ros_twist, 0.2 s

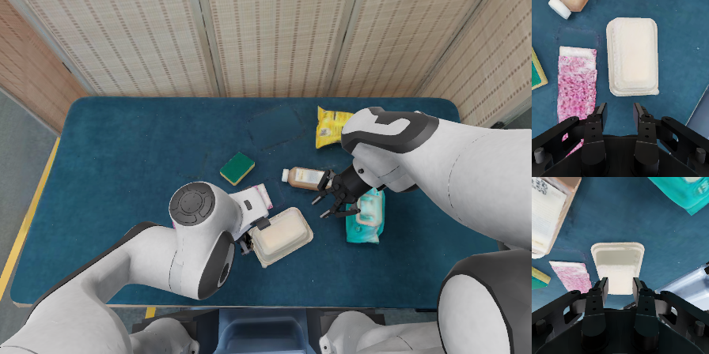R 334 -183 121, -29 57 -77, -90 -44 2, 33. L 272 28 143, 7 -14 -99, -91 -41 0, 35. Camera 125 -34 867, 38 0 -93, -4 -100 -1

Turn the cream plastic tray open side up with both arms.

right_twist: {linear: {x: -0.007, y: 0.037, z: -0.127}, angular: {x: 0.17, y: 0.04, z: 0.06}}
right_gripper: {position: 0.030}
left_twist: {linear: {x: -0.086, y: -0.052, z: -0.147}, angular: {x: -0.05, y: -0.02, z: 0.17}}
left_gripper: {position: 0.030}
